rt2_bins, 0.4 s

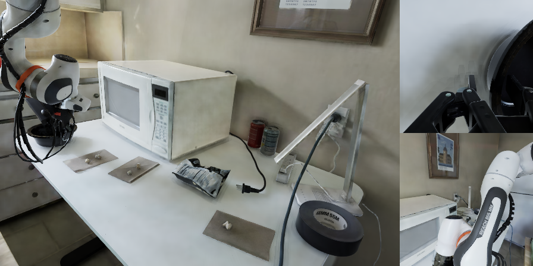R 392 481 40, -2 33 -94, -3 94 33, 42. Camera 60 -517 471, 71 60 -37, 67 -74 8

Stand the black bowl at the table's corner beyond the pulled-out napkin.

0 128 128 130 128 128 128 133
